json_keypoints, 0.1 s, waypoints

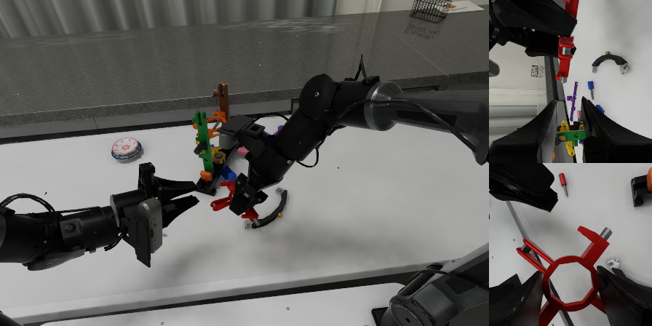R 194 -46 142, -6 53 -85, 84 -43 -33, 49. L 211 47 146, 43 -86 -27, -27 16 -95, 24. Camera -172 -31 582, 72 -4 -70, -9 -99 -4
{"right": {"points": [200.9, -109.3, 244.0, 164.7, -31.3, 153.5, 222.4, -60.8, 131.1]}, "left": {"points": [159.6, 150.7, 177.6, 205.5, 50.8, 124.7, 217.4, 43.8, 166.9]}}

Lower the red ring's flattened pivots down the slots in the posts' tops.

{"right": {"points": [207.7, -151.9, 274.7, 203.2, -78.0, 179.4, 221.9, -92.1, 170.9]}, "left": {"points": [166.1, 156.0, 178.6, 229.9, 63.2, 131.5, 242.9, 61.1, 174.7]}}
